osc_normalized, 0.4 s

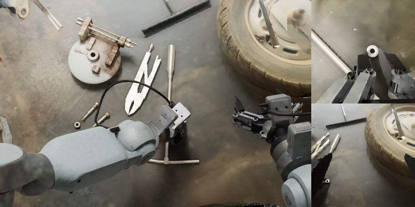R 423 -208 272, 80 13 -58, 14 -99 -3, 92. L 426 -56 13, 35 -43 -83, -77 -64 0, 14. Camera 125 31 1234, 28 -1 -96, -4 -100 0

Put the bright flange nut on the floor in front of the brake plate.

[0.000, 0.000, 0.000, 0.000, 0.000, 0.000, -1.00, -0.024, 0.276, 0.185, 0.000, -0.003, 0.002, 1.00]
